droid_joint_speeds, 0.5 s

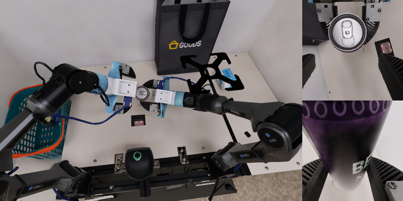R joints 27 78 -31 -61 -34 8, 281 -7 163, 48 80 -36, 81 -24 54, 55. L joints -41 71 -70 -8 57 75, 243 46 249, 38 -48 -79, -81 25 -54, 93. Camera -122 1 734, 54 -5 -84, -11 -99 -1

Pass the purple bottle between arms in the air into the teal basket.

[0.00, 0.00, 0.00, 0.00, 0.00, 0.00, 0.55, -0.24, 0.17, -0.01, 0.17, -0.16, -0.29, 0.04]
